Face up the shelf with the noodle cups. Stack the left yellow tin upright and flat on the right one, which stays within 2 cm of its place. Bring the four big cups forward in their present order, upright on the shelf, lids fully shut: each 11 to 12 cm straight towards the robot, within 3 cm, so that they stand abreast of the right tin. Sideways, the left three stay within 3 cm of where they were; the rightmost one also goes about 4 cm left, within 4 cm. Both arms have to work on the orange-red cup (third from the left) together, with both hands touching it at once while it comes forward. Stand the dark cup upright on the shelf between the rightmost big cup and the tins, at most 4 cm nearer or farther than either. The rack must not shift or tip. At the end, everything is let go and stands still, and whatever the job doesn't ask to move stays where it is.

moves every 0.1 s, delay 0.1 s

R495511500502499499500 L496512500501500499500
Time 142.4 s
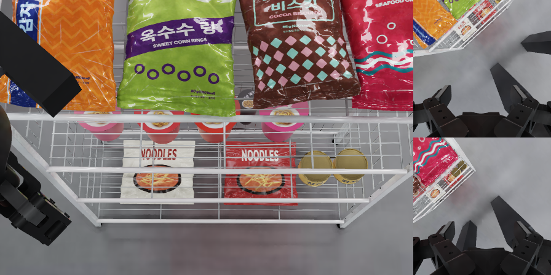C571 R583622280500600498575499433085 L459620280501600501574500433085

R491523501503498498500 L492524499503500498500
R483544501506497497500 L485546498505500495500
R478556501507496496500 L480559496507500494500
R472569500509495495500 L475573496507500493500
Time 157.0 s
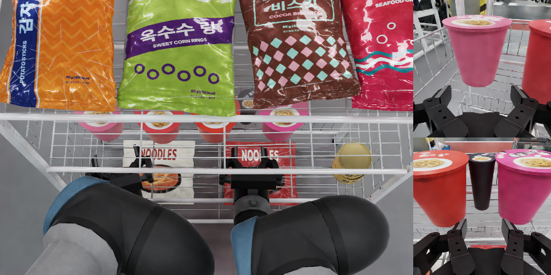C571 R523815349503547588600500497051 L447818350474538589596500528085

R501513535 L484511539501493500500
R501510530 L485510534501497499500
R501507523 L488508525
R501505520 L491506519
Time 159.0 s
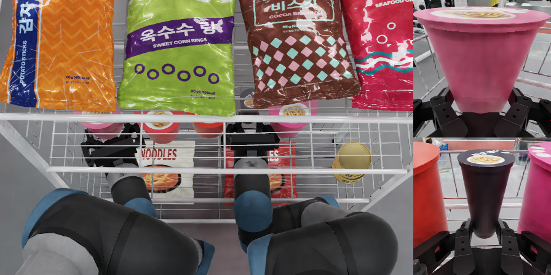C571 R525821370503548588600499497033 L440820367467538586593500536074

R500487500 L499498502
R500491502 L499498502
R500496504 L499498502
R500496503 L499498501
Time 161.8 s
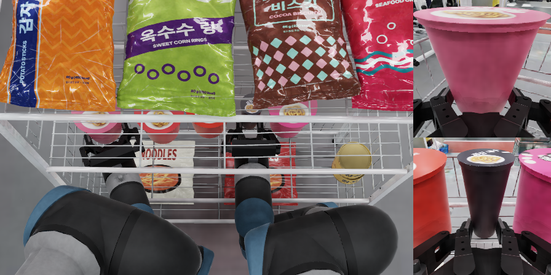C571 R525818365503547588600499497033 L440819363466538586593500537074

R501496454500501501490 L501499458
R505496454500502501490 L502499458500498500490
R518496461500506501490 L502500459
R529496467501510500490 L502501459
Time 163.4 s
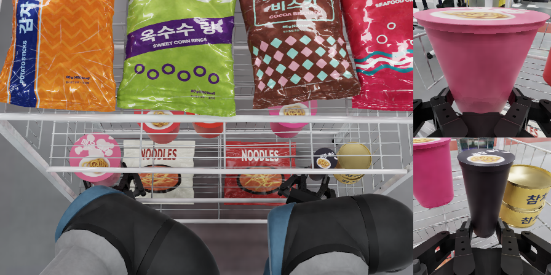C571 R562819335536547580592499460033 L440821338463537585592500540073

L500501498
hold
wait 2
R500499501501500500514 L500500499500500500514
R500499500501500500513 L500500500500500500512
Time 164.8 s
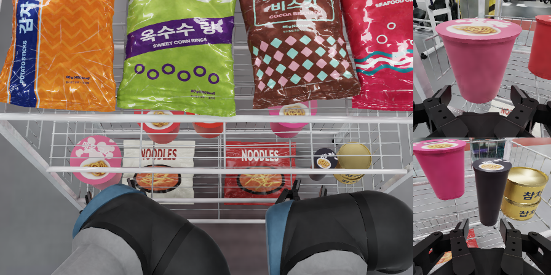C571 R556815326525547585596500472047 L445816327473538588595499530084

R464491499502472500516 L528485485504528493474
R464493497502472500507 L527486485504528493487
R464495502501473500512 L527487487504527492475
R464496507500473500506 L527487488504527492486
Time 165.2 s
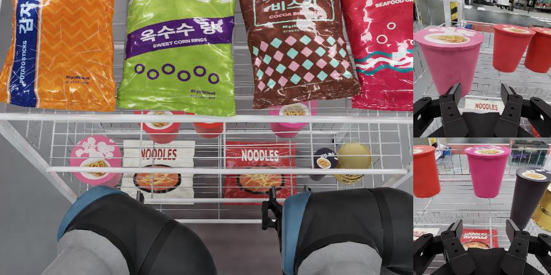C571 R542812324492545589600500509063 L457810320510534594599489493056

R465499519499474499511 L533487503503521489473
R465501528498474498506 L540486518503516488485
R466504539498476498509 L544487534501508486475
R468504544497476498505 L543488539501505487488
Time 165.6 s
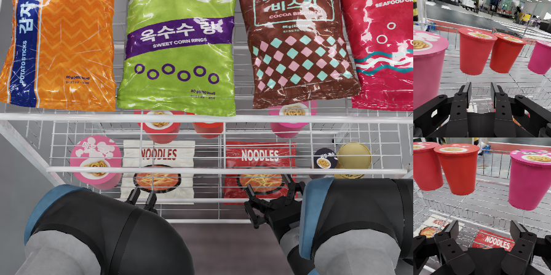C571 R530812331467546582593500537075 L468806322534528590593477472028

R470504546497478498508 L541489542500502487478
R471504545497478498500 L540489542500502488488
R476503536498483499506 L533490534500501490484
R482502528498487499500 L526492526500501492494
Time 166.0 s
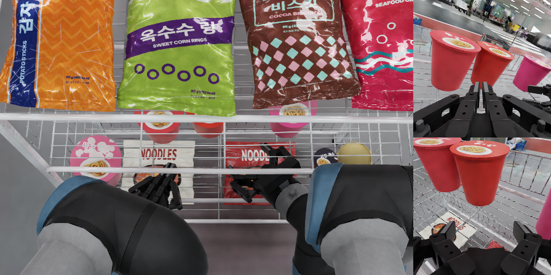C571 R520814346447551568579500561083 L482803336541523588588463469005

R491499514499494499500 L514495514500501496495
R496498508 L507497508
R499498502 L502497503
R499498502 L501497503
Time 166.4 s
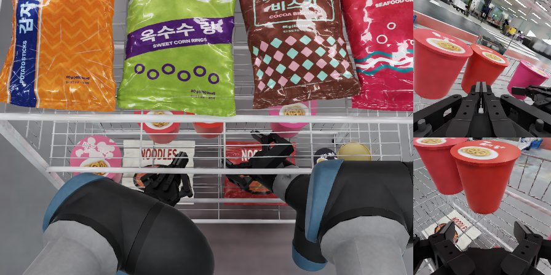C571 R516815351443552563574500567085 L487802340543522588586459469001

R499498501 L501497503
R499499501 L501498503
R499499502 L501498502
R499499502 L500499502
hold
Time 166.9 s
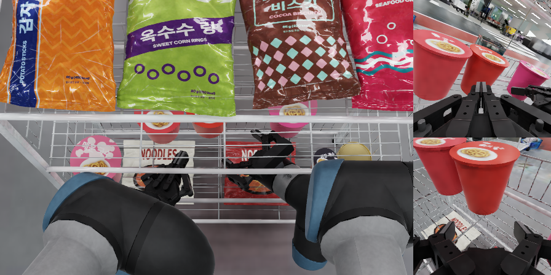C571 R516815351443552563574500567085 L487802340543521588586459469001

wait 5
R492502509
R484506518
R474511528
R470515531
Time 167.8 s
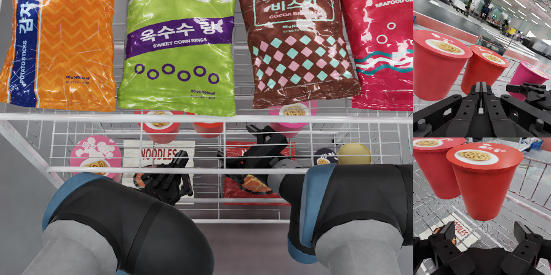C571 R513816356443552563574500567085 L487802341543521588585459468001

R471515529
R474514525
R482511517
R486509513
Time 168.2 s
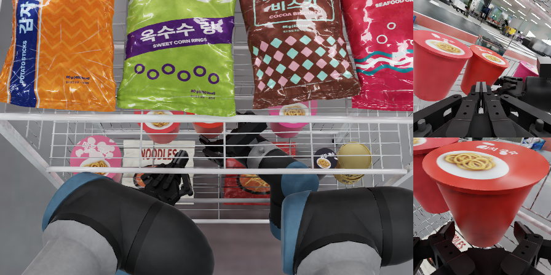C571 R503820367443552563574499567085 L487802341543521588585459468001

R493506505 L501501511
R497505501 L502502523
R500503497500500501491 L503503530
R501503497500500501491 L502503528
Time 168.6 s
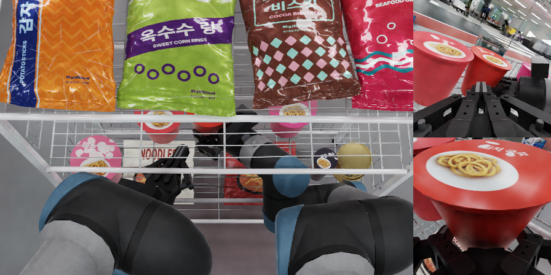C571 R500821370442552563574499567084 L487802346543521588585459468001

R501503497500500500480 L506503522
R501504497499500500485 L510503517
R502498491499501500486 L512503511
R502493486499501500486 L510503507
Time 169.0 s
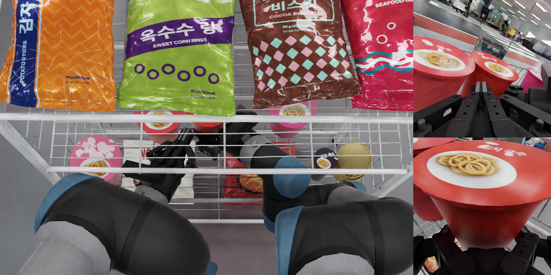C571 R500821369442551564574499568078 L490802354543521588585459468001

R502493488 L508503505
R500497495 L508504504
R498500497 L507504502
R496500496 L505504500
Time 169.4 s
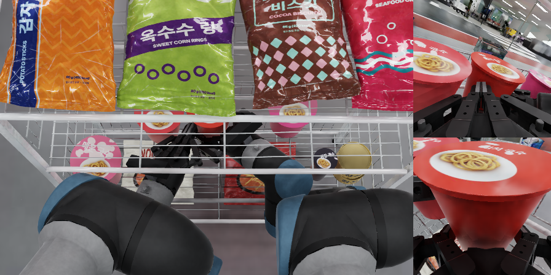C571 R502819367444552564575500566078 L492802357542520588586459469001

R495500495 L504503499
R495500495 L504503499
R495500495 L504503498
R494500495 L504503498
R494500495 L504503498
R495500495 L504503498
R495500495 L504503498
R495500495 L504503498
R494500495 L504503498
R494500495 L504503498
R495500495 L504503498
R496500486 L505502489
R497499477 L506502479
R498499468 L507501471
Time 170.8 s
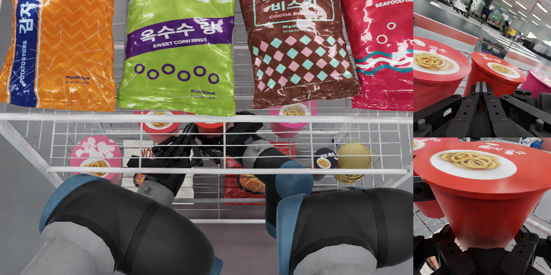C571 R502819366444552564575500566078 L492802355542521588586459469001

R498498467 L507500470
R499498467 L508500469
R499497467 L508499469
R499497467 L508499469
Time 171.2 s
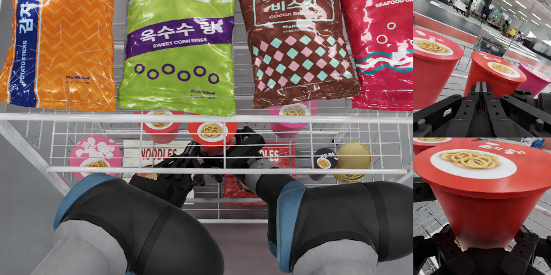C571 R503819355444552564575500566078 L493802345542521588586459469001

R499497466 L508500469
R499499466 L508501469
R499500467 L508502469
R497503473 L507505475
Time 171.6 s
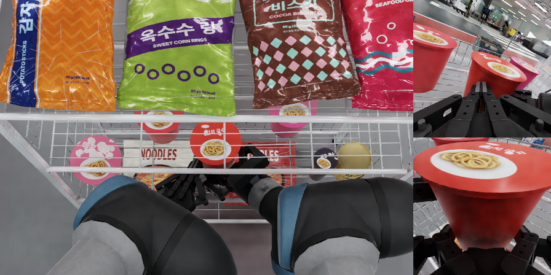C571 R504818345444552564575500566078 L495802334542521588586459469001

R497507479 L506509482
R496506487 L505508490
R496504491 L504505494
R496501494 L504502497
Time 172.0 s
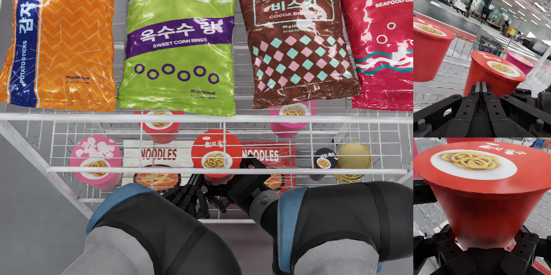C571 R505820340444552564575499566078 L495804329542521588586459469001

R496501494 L504502498
R496500494 L504501498
R496500494 L504501498
R496501494 L504501498
R496500495 L504501499
R496500495 L504501499
R496500495 L504501499
R496500495 L504501499
R496501495 L504501499
R496500495 L504501499
R496500495 L497501491
R496500495 L490500483
R496501495500498501514 L480501478500500502514
R498501496500499500507 L474503478500500505508
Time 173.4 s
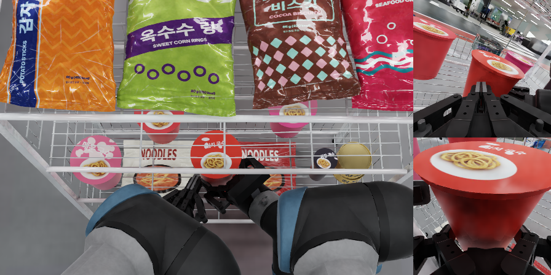C571 R504820339443552564575500567078 L493803326542521588586459469002

R499501497500499500507 L473507486499500509523
L477509494499500511512
R507495492 L480510500499500512530
R515491485 L482509501500500512517
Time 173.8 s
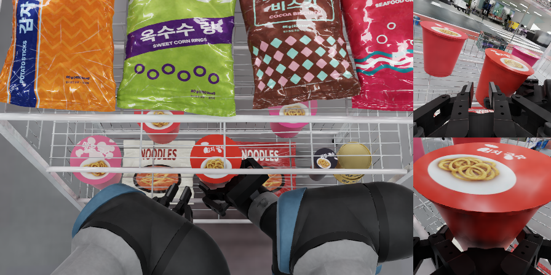C571 R504820338442551563574500568085 L485805322540525588589468469025

R524485478500502500500 L482509503500500513529
R528483477 L483508504500499513516
R535485485501511501500 L483510510499498513529
R540489494502518501500 L483511514499497512517
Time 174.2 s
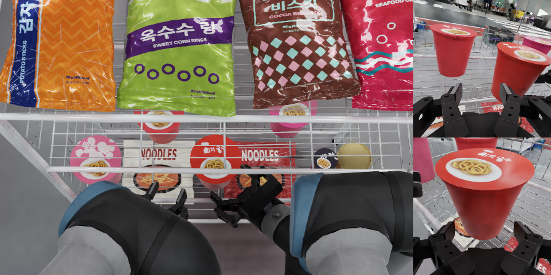C571 R511815330443551564575500566085 L479808324535531589594482469056

R542493504504525502500 L487513526498495511523
R542496506504525502500 L491513533498493510510
R540498509503526502500 L496513539498491508510
R538499509502526502500 L498512538499491506500
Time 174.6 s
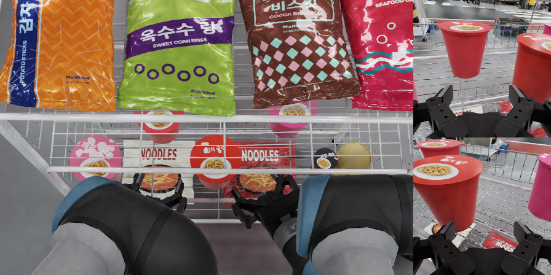C571 R527812332466546582592499539085 L474813335523537590597496477080

R530501514502525501500 L500510532499493504505
R525503517501524501500 L501508526499495503500
R516505523500522501500 L501505514499497502500
R513506525499522501500 L501502506
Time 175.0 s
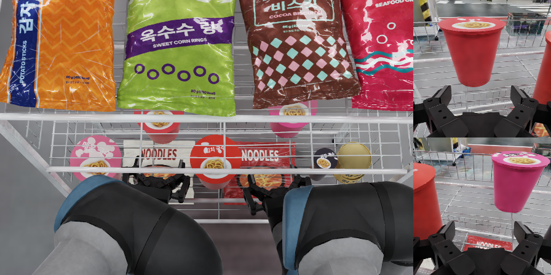C571 R536812337488545589599500513085 L474816345515539591599500484085

R509506529499521500500
R509507529498522500500
R507505525498518500500
R506503520499514500500
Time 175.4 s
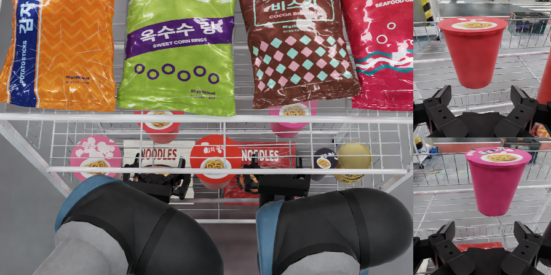C571 R539815346511547588599500487085 L474816346514539591599500485085

R504501511500507500500
R502500506500503500500
hold
hold
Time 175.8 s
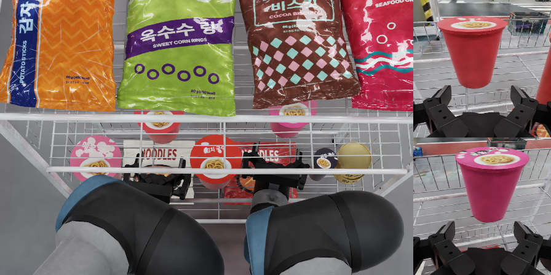C571 R540815350519547586598500479085 L474816346514539591599500485085

hold
hold
R505503509501505500500 L498503510500496500500
R509506518502509500500 L497506520500491500500
R513510530502510500500 L497510533500490500500
